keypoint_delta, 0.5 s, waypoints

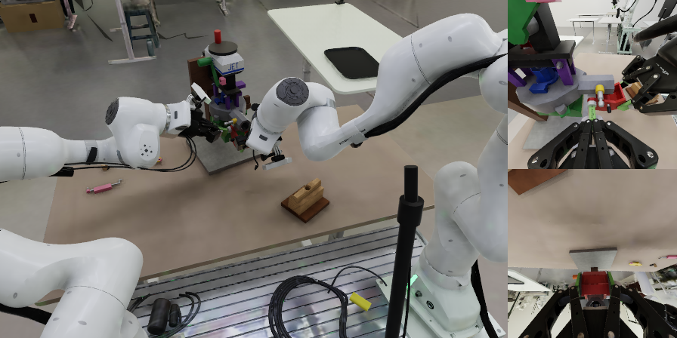R -13 676 871, -28 82 50, -88 -2 -47, 55. L -92 656 910, 74 51 44, 51 0 -86, 0. Camera 834, 0 66 75, 100 0 0

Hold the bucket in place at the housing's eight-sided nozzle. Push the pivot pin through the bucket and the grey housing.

R500500500465500480535501518 L485501493503499495498499503
